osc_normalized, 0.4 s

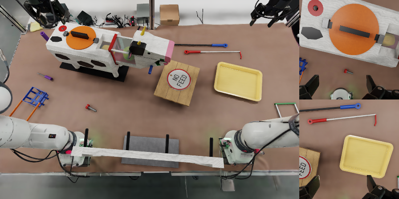R 533 -544 446, -8 5 -100, -7 -100 -4, 84. L 507 469 505, -10 -3 -99, 1 -100 2, 84. Camera -85 10 1040, 35 2 -94, 0 -100 -2

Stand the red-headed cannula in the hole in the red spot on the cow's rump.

[0.000, 0.000, 0.000, 0.000, 0.000, 0.000, -1.00, -0.296, -0.035, -0.035, 0.117, -0.076, -0.063, -1.00]
